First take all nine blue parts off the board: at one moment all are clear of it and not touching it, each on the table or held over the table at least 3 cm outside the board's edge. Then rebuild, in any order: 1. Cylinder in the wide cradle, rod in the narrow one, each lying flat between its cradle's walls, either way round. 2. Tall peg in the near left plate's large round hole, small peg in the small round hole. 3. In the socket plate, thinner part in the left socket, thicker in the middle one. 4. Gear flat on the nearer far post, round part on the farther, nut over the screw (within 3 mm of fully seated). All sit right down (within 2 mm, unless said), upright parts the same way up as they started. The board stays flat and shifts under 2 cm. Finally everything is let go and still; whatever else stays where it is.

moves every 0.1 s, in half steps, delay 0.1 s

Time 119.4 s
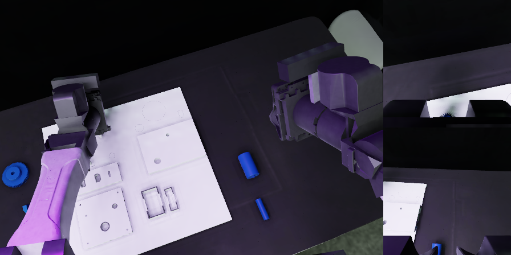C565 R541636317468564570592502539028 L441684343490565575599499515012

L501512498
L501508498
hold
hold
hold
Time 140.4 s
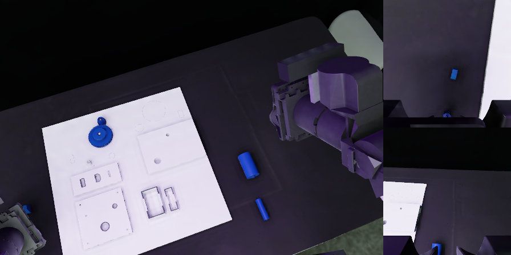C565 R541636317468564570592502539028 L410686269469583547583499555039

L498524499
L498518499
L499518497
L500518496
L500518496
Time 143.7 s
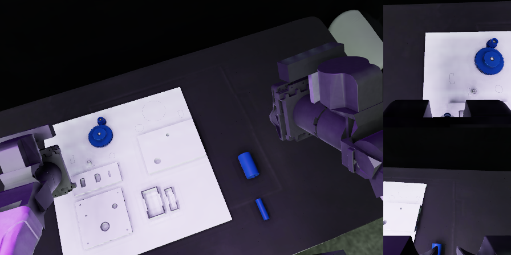C565 R541636317468564570592502539028 L429679303484582555595499530009

L538490560499514502492
L528494539497510501492
L517498517495506502491
L510500507495504502491
L507506499
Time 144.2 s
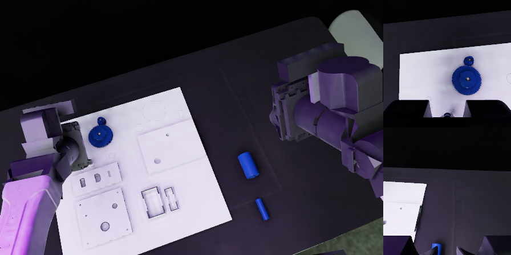C565 R541636317468564570592502539028 L435679314488581557597498523009

L506510501
L506508501
L506508501
L506508501
L506506501
L506506501
L506506501
L505506503
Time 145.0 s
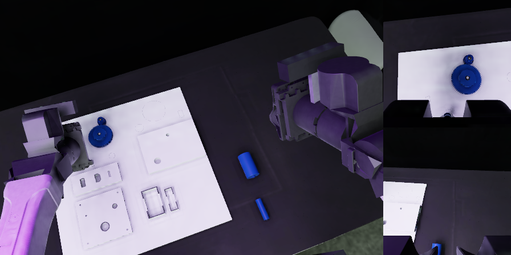C565 R541636317468564570592502539028 L435680314488582557597498523009

L504504502
hold
L497496501
L497494501
L497494501
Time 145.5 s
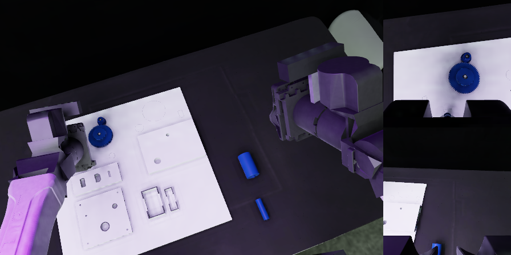C565 R541636317468564570592502539028 L436681314489582556598499521009

L497494501
L497494501
L497494501
L497496501
L500500500
L501506498498500499492
L503512495
L503512495
L503512495
L503512495
L503512495
L503512495
L503512495
L502508496
L502504501
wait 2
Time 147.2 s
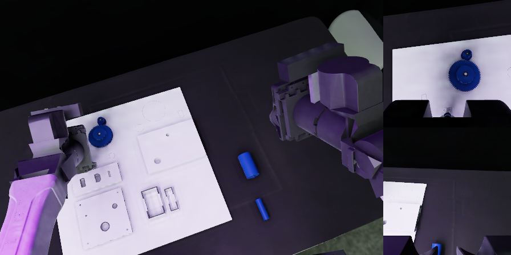C565 R541636317468564570592502539028 L436682313489583555598499521009

hold
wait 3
L501508498498500499492
L501514498496500498492
L501518498
L501516498496500498492
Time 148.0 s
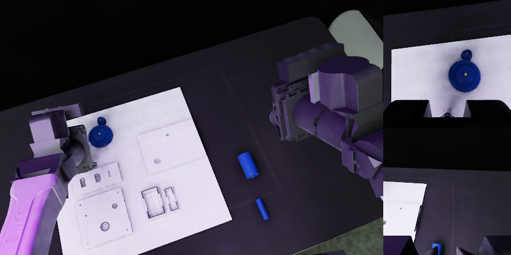C565 R541636317468564570592502539028 L436683313489583555598499521009

L501510498
L501506498
hold
hold
L501502498498500499515
L501502498498500499515
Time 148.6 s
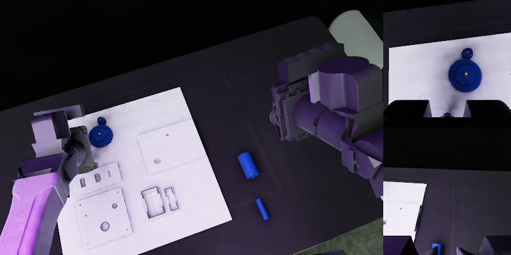C565 R541636317468564570592502539028 L437685313489583554598499521009

L501502498498500499514
hold
L501496498
L501494498
L501494498
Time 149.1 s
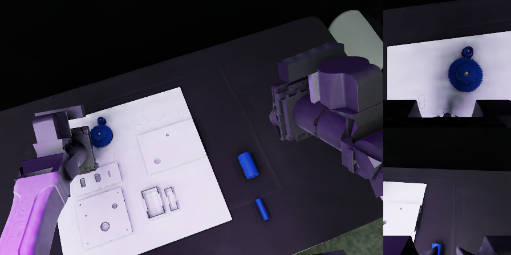C565 R541636317468564570592502539028 L437686313489584554598499521022

L500466500
L500436500
L496416500504498502500
L493406501506498501500
L472414474504496502500
L450418455502494501500
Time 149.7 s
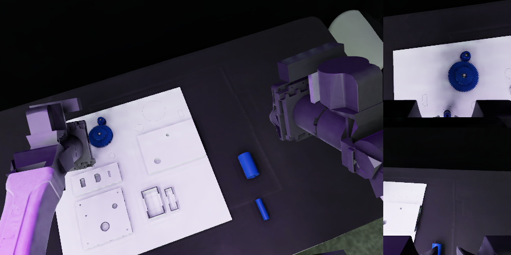C565 R541636317468564570592502539028 L437679313490585552598499521022

L421432428498490499500
L390450409494488499500
L380476394489486499513
L386498385484488497513
L409512396485494495506
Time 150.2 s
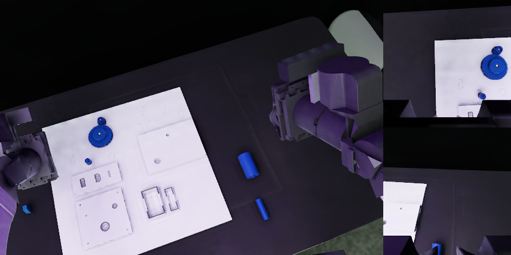C565 R541636317468564570592502539028 L418672300485587547595500531033

L426516413488498497500
L453518441
L472520461500502500500
L488514483
L493508501507504503500
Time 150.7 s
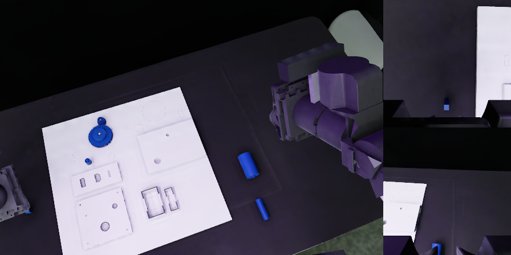C565 R541636317468564570592502539028 L405680283486592536593499537035

L490494511511504505500
L489488515510504507500
L492488512511502505500
L494488508509502504500
L493488506507502503500
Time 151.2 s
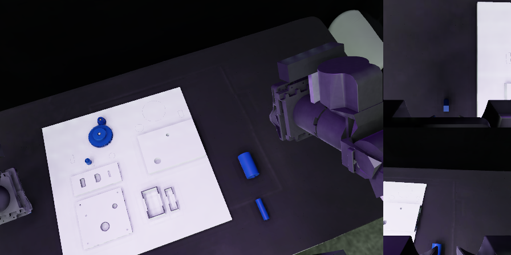C565 R541636317468564570592502539028 L405682283486592537593499536035

L493486506507502503500
L495486506507502503500
L497486505505502503500
L498486504
L497488501
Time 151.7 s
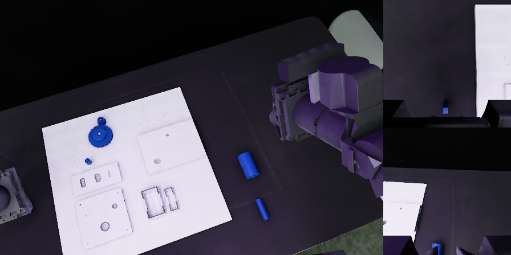C565 R541636317468564570592502539028 L405682284486591539594499535035

L497492501
L497496501
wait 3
L495502502
L494504504500502500500
L493508506
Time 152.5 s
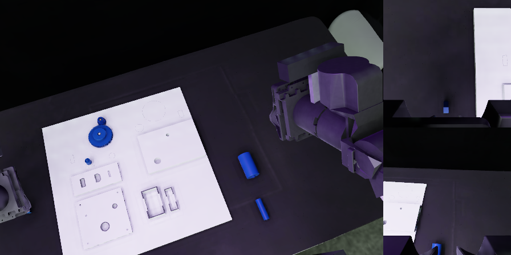C565 R541636317468564570592502539028 L404680284486590540594499534035

L492510507500506500500
L494520508500506500500
L494528508500506500500
L494534508500506500500
L498540504498506499500
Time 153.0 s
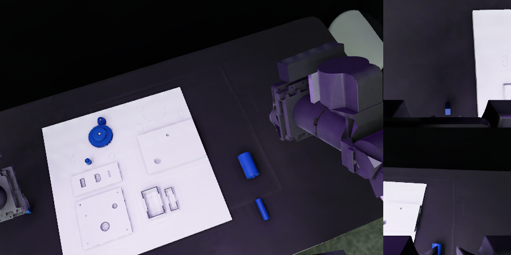C565 R541636317468564570592502539028 L403680285486589542595500532035

L501548498495506497500
L504554495493506497500
L504556495493504497500
L504552495492504494500
L505546494492502494500
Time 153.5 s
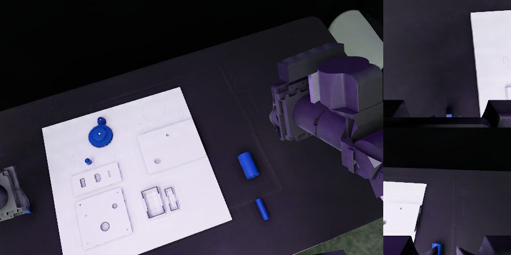C565 R541636317468564570592502539028 L403682286486588544596501529035

L505540494492502494500
L503536495493500497500
L503536495493500497500
L503536495493500497500
L503532493493500497500
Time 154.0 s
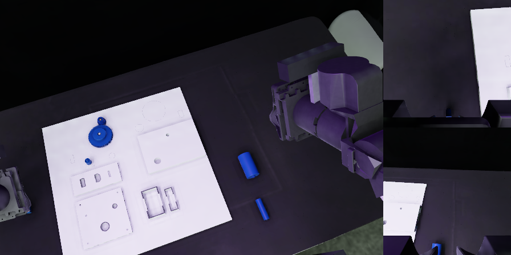C565 R541636317468564570592502539028 L403684286487589544596500528035

L503522493495500497500
L503510495
hold
hold
hold
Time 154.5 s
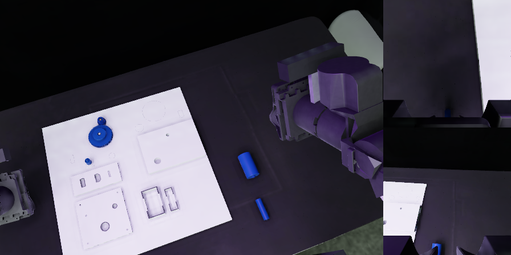C565 R541636317468564570592502539028 L403688285488590541596500528035

hold
L500498500500500500465
L500498500500500500465
L500498500500500500479
L500498500500500500495
L500498500500500500495
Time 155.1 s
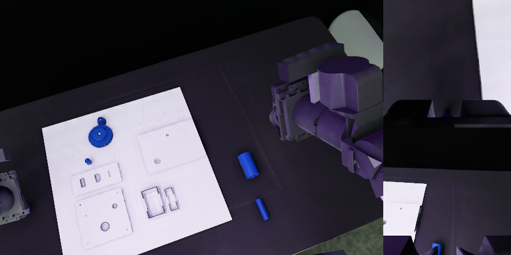C565 R541636317468564570592502539028 L403688285488590541596500528006

L500498500500500500495
L500472500
L500446500
L511430505501498498495
L520422514502498496495
L560424528502496492495
L597426538500492487495
L632440552498490481495
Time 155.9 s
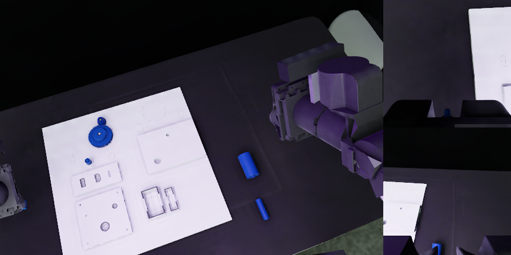C565 R541636317468564570592502539028 L406680288490591540596498528006

L646452557497488479495
L624476546496484480495
L599502533495482482495
L560528517493482486495
L534540507492484490495
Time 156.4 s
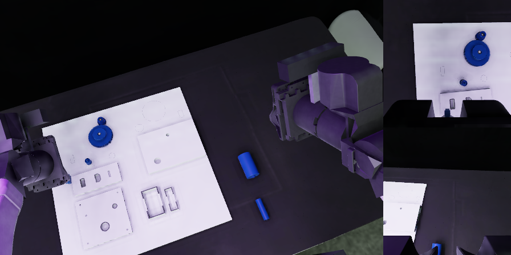C565 R541636317468564570592502539028 L431674299499591541595488528006

L512540503494488495495
L505538503497490497495
L503528503498492499495
L500518504500494500495
L499508506
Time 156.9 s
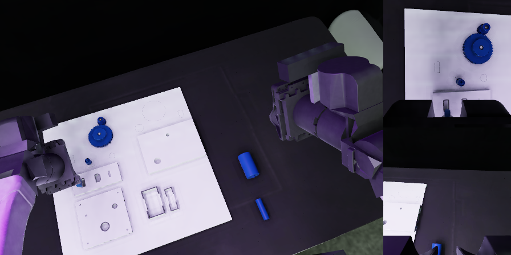C565 R541636317468564570592502539028 L434680299501592538593486533006

L499508506
L500508504
L501508503
L499508502
L500506500
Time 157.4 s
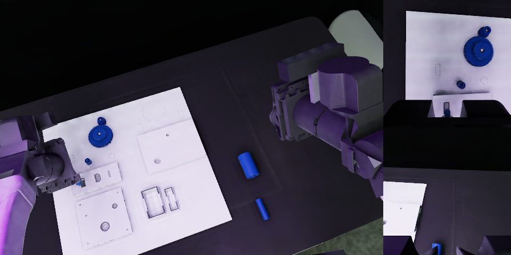C565 R541636317468564570592502539028 L434680300500592539593486534006

L500504500
hold
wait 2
L503506499
L504512500
L505516498498502499495
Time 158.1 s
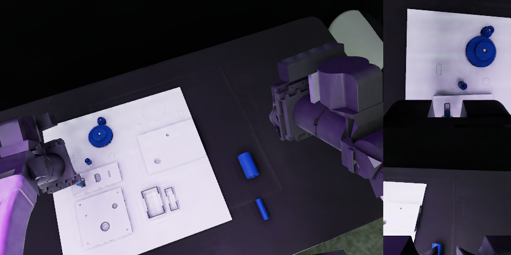C565 R541636317468564570592502539028 L434681299499592538593486535006

L506512501
L505512503
L505514503
L505512503
L503508503
